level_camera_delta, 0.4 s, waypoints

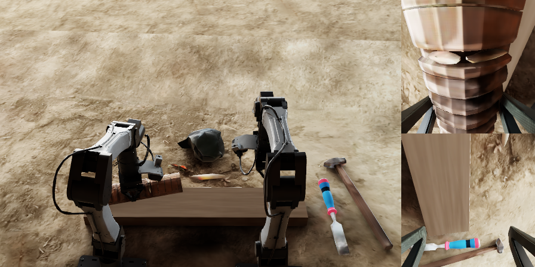R 194 1065 1108, 1 99 15, 1 -15 99, 98. L -214 1156 1080, 1 100 3, 20 3 -98, 72. Camera 1266, 0 65 76, 100 0 0

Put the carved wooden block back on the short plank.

R500500500500500500500 L552512497495523502459
